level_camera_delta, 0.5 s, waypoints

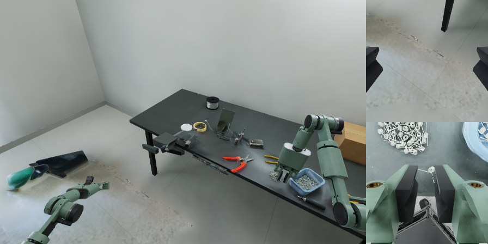R 476 711 529, 0 100 -1, 82 -1 -57, 15. L -448 800 568, 0 67 74, 100 0 0, 75. Base. Camera 767, 0 58 82, 100 0 0

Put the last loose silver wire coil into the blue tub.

R602476494501500500497 L500500500 B500500500
